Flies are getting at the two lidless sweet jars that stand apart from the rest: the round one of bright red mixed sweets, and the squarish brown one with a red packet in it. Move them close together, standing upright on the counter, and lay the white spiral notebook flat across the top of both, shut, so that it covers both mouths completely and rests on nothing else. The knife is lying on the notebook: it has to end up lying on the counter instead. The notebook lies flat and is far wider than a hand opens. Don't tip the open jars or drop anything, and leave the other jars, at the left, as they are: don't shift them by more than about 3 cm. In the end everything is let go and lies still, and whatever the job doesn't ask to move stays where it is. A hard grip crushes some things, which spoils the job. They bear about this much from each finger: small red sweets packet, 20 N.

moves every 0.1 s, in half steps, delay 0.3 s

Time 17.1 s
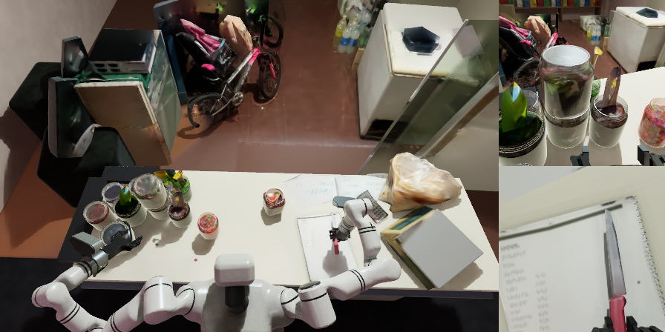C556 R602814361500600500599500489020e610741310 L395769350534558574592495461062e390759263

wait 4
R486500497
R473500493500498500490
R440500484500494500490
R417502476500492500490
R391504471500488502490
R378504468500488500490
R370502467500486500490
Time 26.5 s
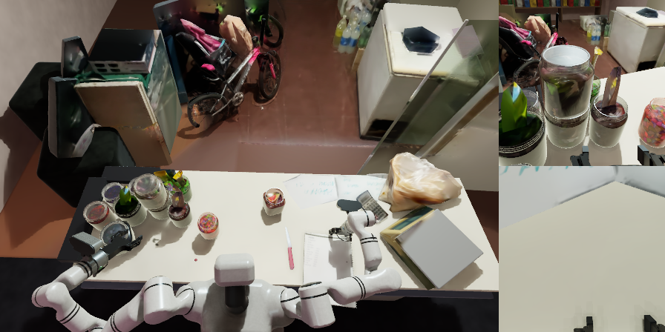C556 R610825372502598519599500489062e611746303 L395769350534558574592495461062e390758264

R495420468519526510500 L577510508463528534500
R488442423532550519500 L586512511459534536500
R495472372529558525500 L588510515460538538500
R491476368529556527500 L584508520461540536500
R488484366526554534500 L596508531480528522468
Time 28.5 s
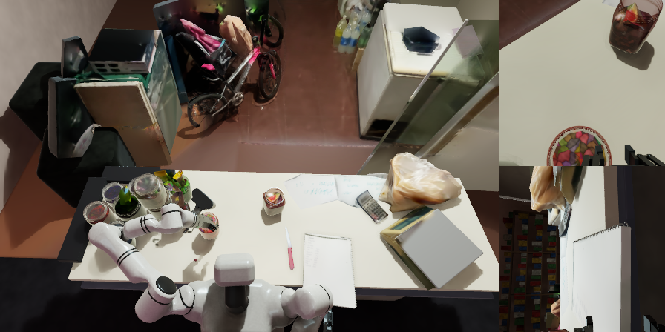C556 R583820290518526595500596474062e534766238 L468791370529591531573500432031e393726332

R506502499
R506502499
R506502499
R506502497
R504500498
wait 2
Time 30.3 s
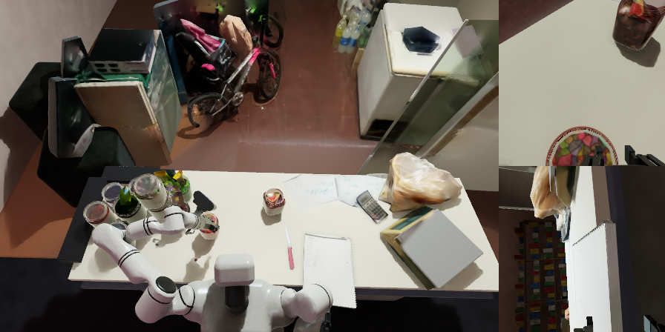C556 R583823291520521596495598480062e539769240 L468798372529590531574500432031e393731332

L497506494
L497506494
L497506494
L497506494
L497504494
L497504494
L497504494
L497504494
L497504494
L497504494
L500502496
L500498496
L500500496498502500470
L498500498500500500470
L498500502500498500481
hold
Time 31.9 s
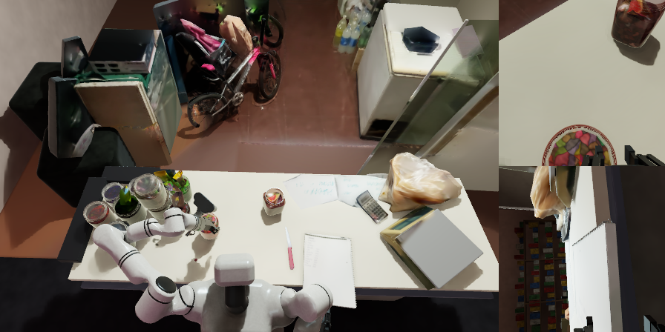C556 R583823291520521596495598480062e539769240 L468799371529590531573500432025e393732331

hold
hold
L500486504
L501476508
L501468508
L500470500
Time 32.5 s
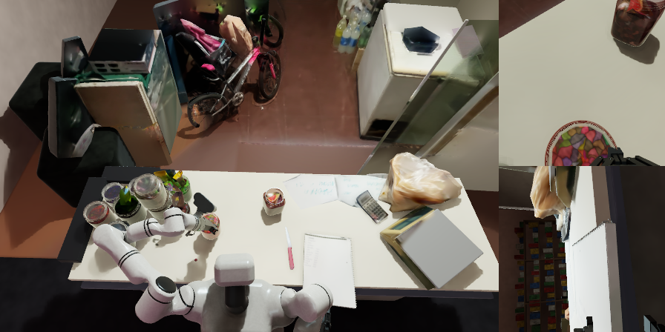C556 R583823291520521596495598480062e539769240 L468799370529591530573499432002e393732331

L500480498
L500492502
hold
hold
hold
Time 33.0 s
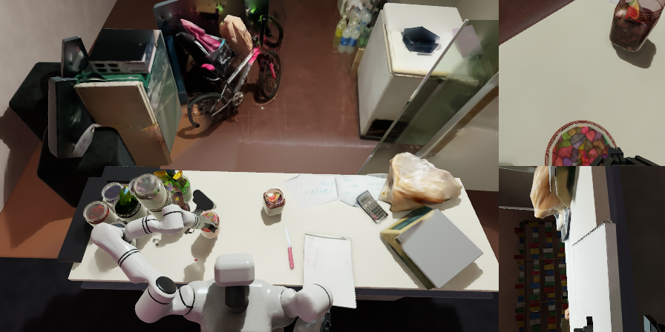C556 R583823291520521596495598480062e539769240 L468794370529591530573499432002e394729332

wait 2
L509498507
L519498512
L539500528
L557500543
L578498558
L591498567
L598498571
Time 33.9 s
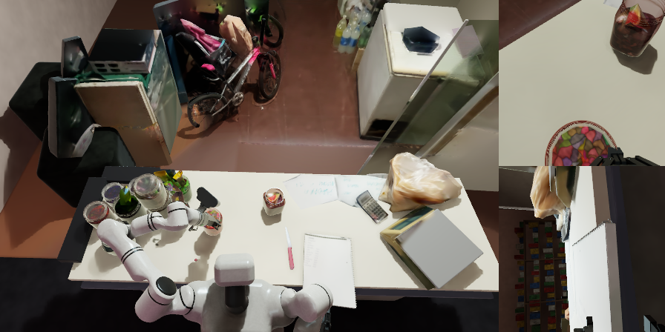C556 R583823291520521596495598480062e539769240 L473794375528591531574500432002e399729337

L597498569
L599500568
L599500568
L597500565
L595500563
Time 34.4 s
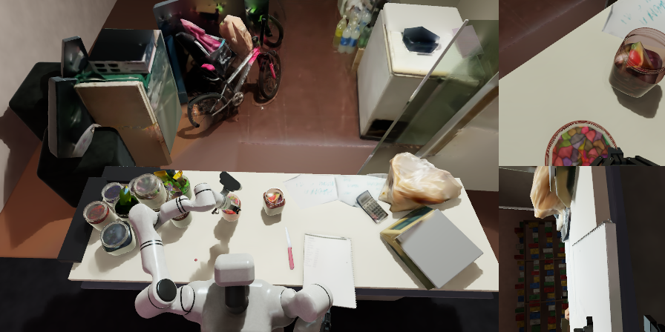C556 R583823291520521596495598480062e539769240 L494793393528591531574500432002e421730348

L569516543
L547528523
L521532506
L508526503
L502514500
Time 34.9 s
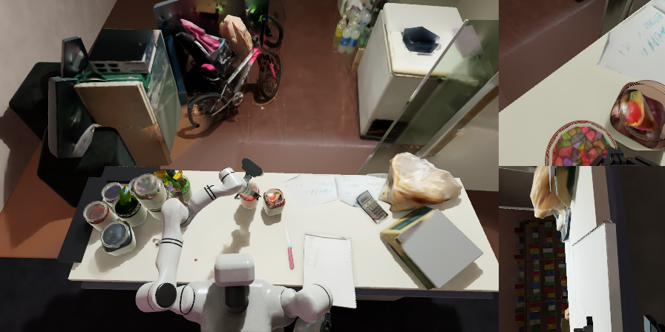C556 R583823291520521596495598480062e539769240 L513795408529590531573500432002e445728351

L498506500
hold
hold
L498502500500500500525
L498502500500500500525
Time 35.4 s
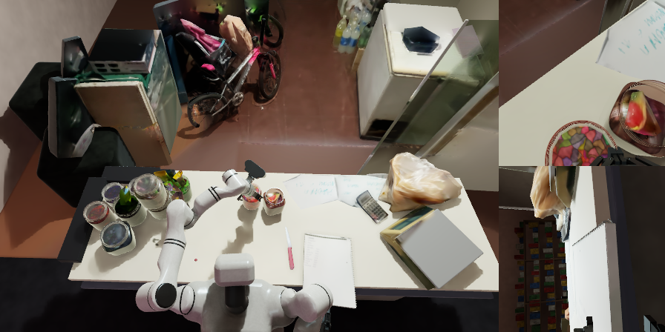C556 R583823291520521596495598480062e539769240 L515799408529591531573500432003e448730351

L498502498500500500519
L498502498
hold
hold
hold
L498490498
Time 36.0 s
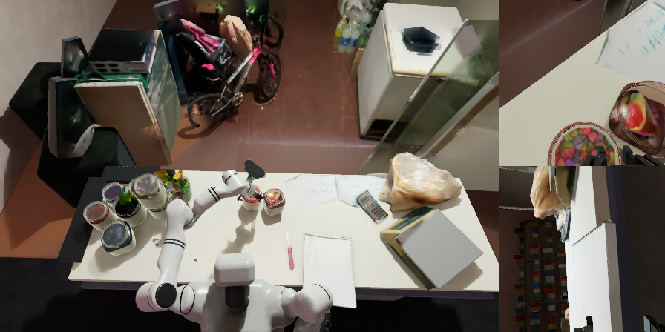C556 R583823291520521596495598480062e539769240 L515798408529590531573500432026e448730351

L496476496
L493442491
L490414485
L461412468
L430422449
L401450438
L393470434
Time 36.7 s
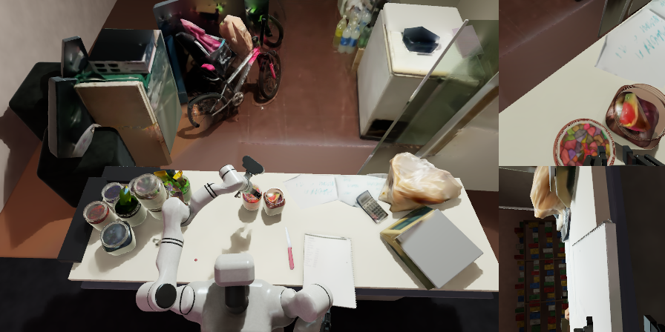C556 R583823291520521596495598480062e539769240 L512787405529591531573499432026e444725351

L388482431
L388482431
L399484438
L410488445
L438492462
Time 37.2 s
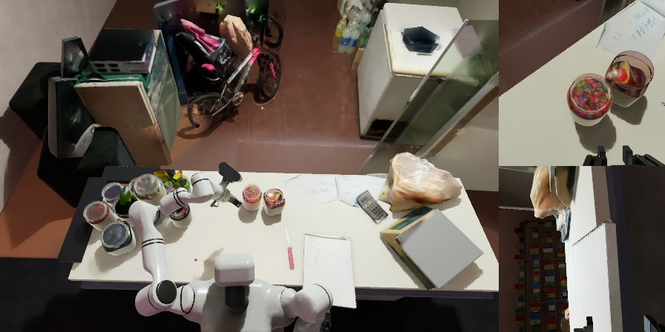C556 R583823291520521596495598480062e539769240 L490776389530590531573499432026e420723348

L457496476
L481498488
L492500497
hold
hold
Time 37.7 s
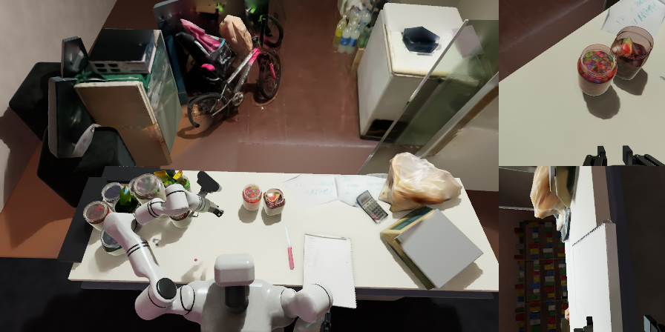C556 R583823291520521596495598480062e539770240 L474774378529590531573500432026e405723341

hold
R503502512502500500500
R506502521506500497500
R508504539510500497500
R511504549512500499500
R512504555514500499500
R512506555514500497500
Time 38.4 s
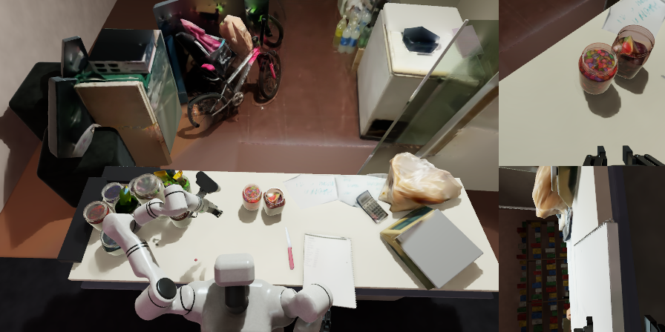C556 R583823294520519596496598482062e540771241 L473774378529590531573500432026e404723341

R508506543512500499500
R505504534508500499500
R502500518
R501500506
hold
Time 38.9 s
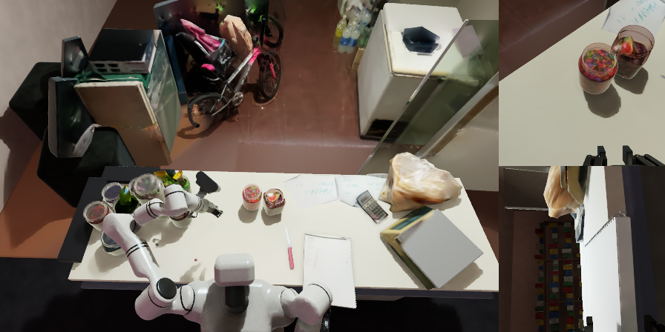C556 R586825306521508597498600492062e543775245 L473774378529590531573500432026e404723341

hold
hold
R500498502502500500460
R500498500502500500460
R500500500500498500460
R502500500500500500470
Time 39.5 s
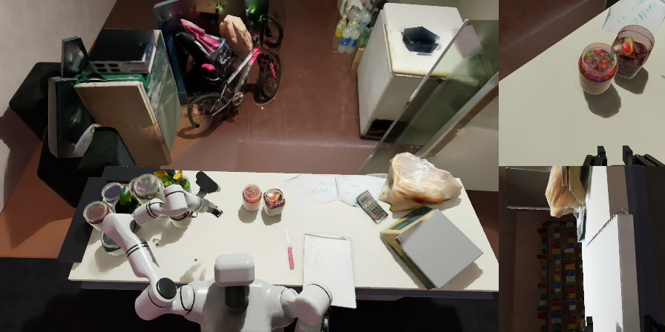C556 R586825307521507597499600493056e544776245 L473774378529590531573500432026e404723341

R500498500500500500482
R500498500500500500484
R500500500500500500484
R500502500500500500484
R500494502
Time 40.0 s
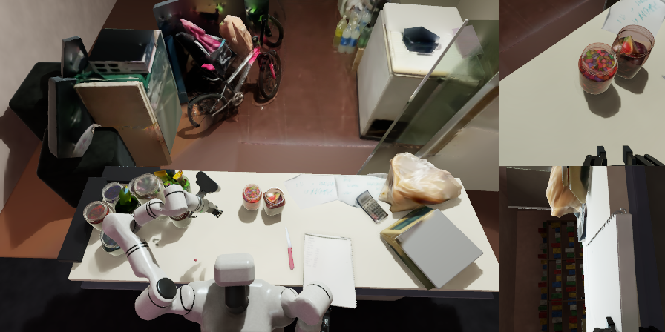C556 R586824307521507598499600493017e544776245 L473774378529590531573500432026e404723341

R502488504502498500490
R505472510506496499490
R510456517510492499490
R512450519510492497490
R512446517510492495490
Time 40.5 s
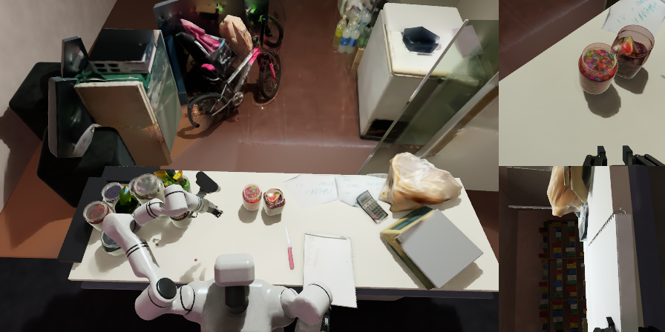C556 R587823308520506598498600494017e544775245 L473774378529590531573500432026e404723341

R507458513508496495490e506482479
R505470508506498497490e510482479
R506482499
R508486497
R502492500
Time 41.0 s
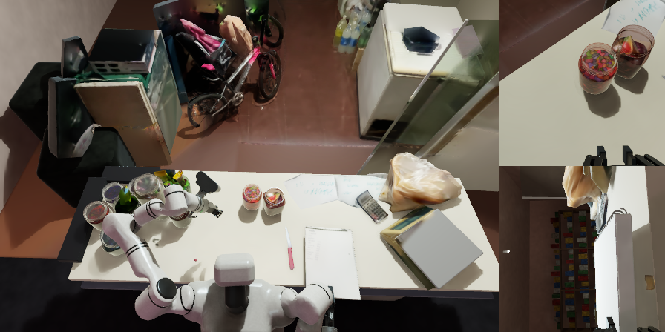C556 R588814312514500599499600500016e544774243 L473774378529590531573500432026e404723341

R502492500
R500490502
R500490502
R500492502
hold
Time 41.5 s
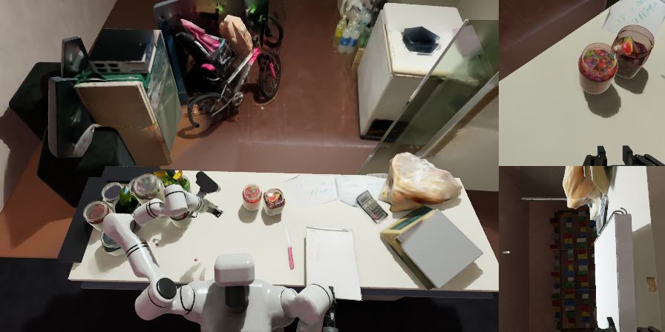C556 R589813312514500599499600500016e545772241 L473774378529590531573500432026e404723341

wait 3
R500492504502498500490
R499484508500496500490
R500464516500492498490
R500454522498488498490e503468470
R497438532498484498490e512458463
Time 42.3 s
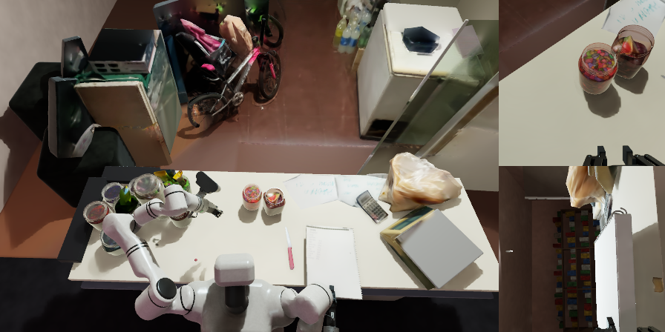C556 R589811313513498599499600502016e545772241 L473774378529590531573500432026e404723341

R500426538498482498490
R491426551500478496490
R478436561500476498490
R459456574498472498490e547480483
R448470586498470498490e559490492
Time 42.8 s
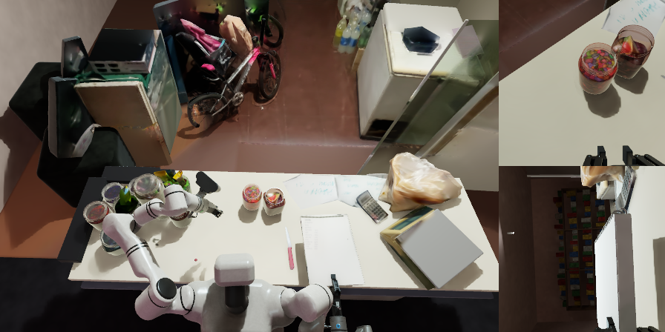C556 R588796321500498600499600502016e546765235 L473774378529590531573500432026e404723341

R437484593500468498490
R433494593500470498490
R429502594500470498490
R431500595502472498490
R431500595502472498490
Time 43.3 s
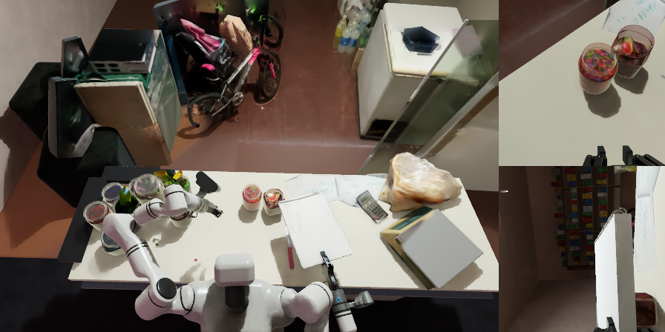C556 R575787341475498597499600501016e558764234 L473774378529590531573500432026e404723341

R429498596502470498490
R431500595502470498490
R431500595500472498490
R431500595500472498490
R431498595502472498490
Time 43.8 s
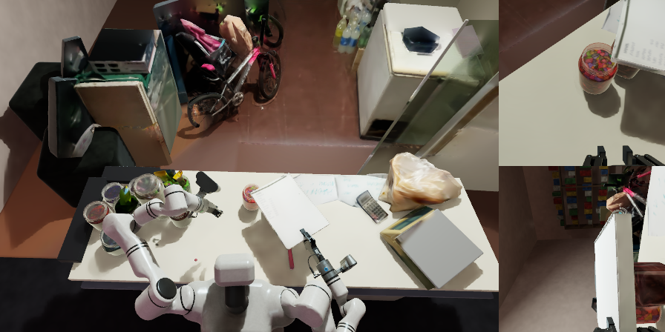C556 R557787365451498587498600501016e574772247 L473774378529590531573500432026e404723341

R438502587502476498490
R446504578502478498490
R471520547502488498490
R488532521
R501532508
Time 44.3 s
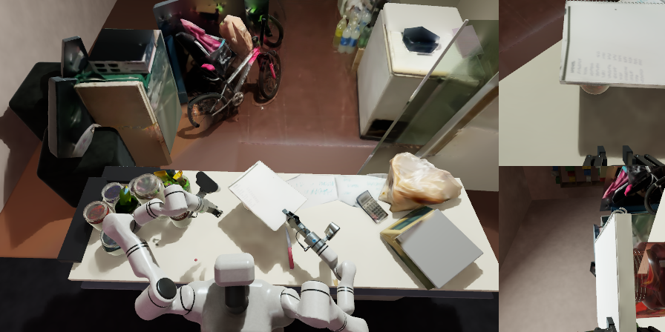C556 R541788386432498573498600500016e588779271 L473774378529590531573500432026e404723341

R503520506
R502506504
R503502506
R503502506
R503502506
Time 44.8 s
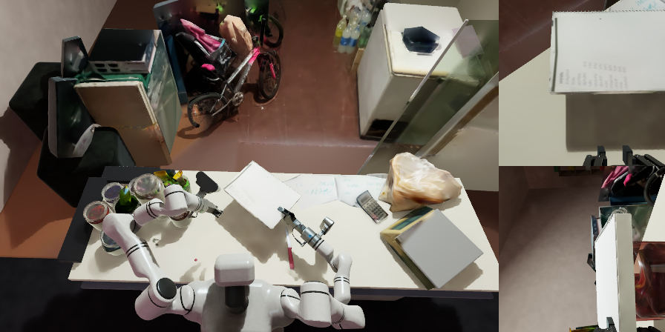C556 R538794390429498571498600501016e587781280 L473774378529590531573500432026e404723341

R504502504
R504502504
R504502504
R502502504
R502502504
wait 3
R502502500500500500529
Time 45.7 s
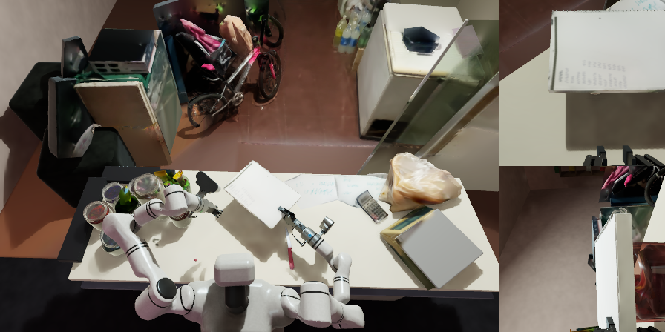C556 R538794390429498571498600501016e587781280 L473774378529590531573500432026e404723341

R502502500500500500529
R500502500500500498524
R496502498500498498507
R498502498
R498504498
hold
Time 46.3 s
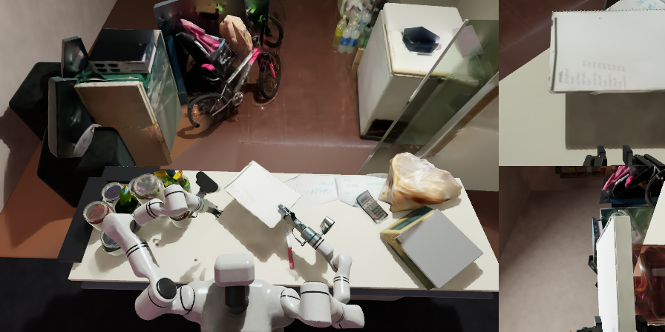C556 R538793391430498571498600502043e587781281 L473774378529590531573500432026e404723341

hold
R509500489
R520500480
R544500459
R563498443
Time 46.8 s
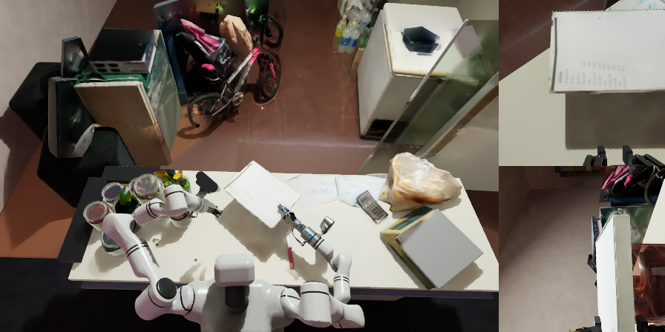C556 R538794390429498571499600501044e587780280 L473774378529590531573500432026e404723341

R572492436
R570484437
R551484453
R535490468
R517494486
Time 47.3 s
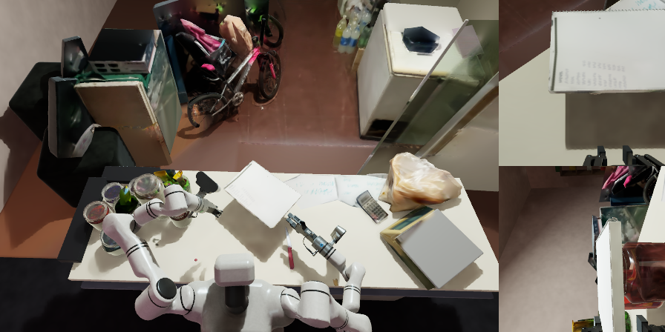C556 R550792378429498570499600502044e590777273 L473774378529590531573500432026e404723341

R510498495
R504498500
hold
hold
hold
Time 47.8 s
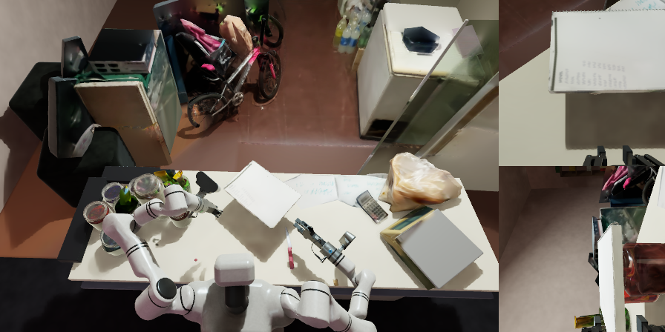C556 R555790373429498570499600501044e592774269 L473774378529590531573500432026e404723341

hold
hold
hold
hold
hold
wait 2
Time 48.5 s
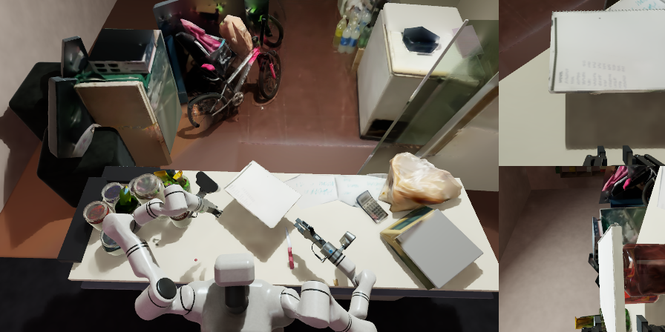C556 R556790373429498571499600501044e593774268 L473774378529590531573500432026e404723341

hold
hold
hold
hold
hold
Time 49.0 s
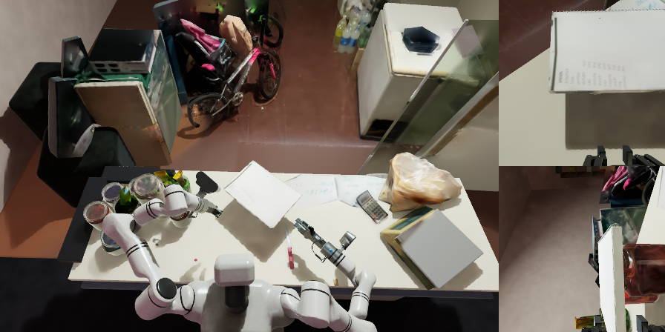C556 R556790373429498571499600501044e593774268 L473774378529590531573500432026e404723341

hold
hold
hold
hold
hold
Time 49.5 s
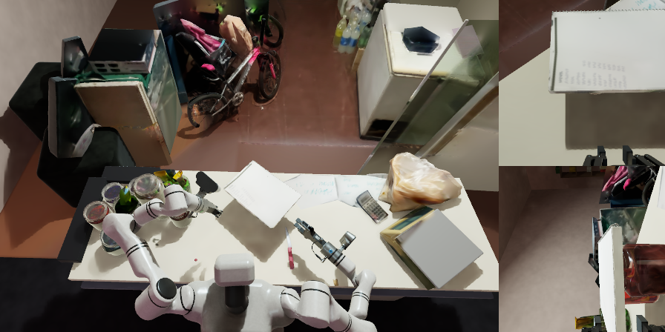C556 R556790373429498571499600501044e593774268 L473774378529590531573500432026e404723341

done
